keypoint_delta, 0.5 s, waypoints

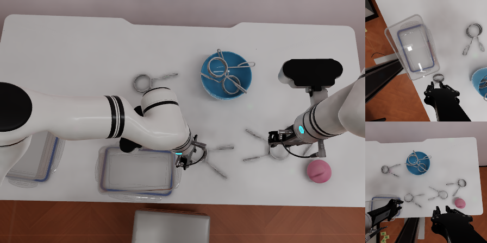R 242 647 120, 0 100 0, 100 0 0, 26. L 42 756 106, 19 98 -5, 34 -2 94, 26. Camera 846, 3 97 25, 100 -3 0

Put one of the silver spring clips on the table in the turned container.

R500500500505500500496500500 L513568495505499502499499495
